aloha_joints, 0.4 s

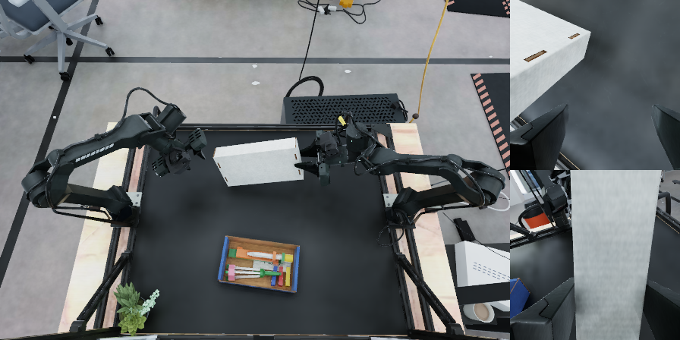R joints -36 73 28 26 -35 6, 133 -112 181, 0 97 -26, 96 -8 -28, 42. L joints 42 70 54 -51 20 106, 139 215 152, -1 -50 -87, -37 81 -46, 60. Camera -294 19 1025, 42 0 -91, 1 -100 0
[0.729, 1.229, 0.944, -0.886, 0.342, 1.848, 0.75, -0.629, 1.282, 0.492, 0.462, -0.608, 0.099, 0.53]

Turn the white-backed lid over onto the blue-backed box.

[0.729, 1.229, 0.944, -0.886, 0.342, 1.848, 0.75, -0.643, 1.302, 0.486, 0.493, -0.639, 0.983, 0.00]
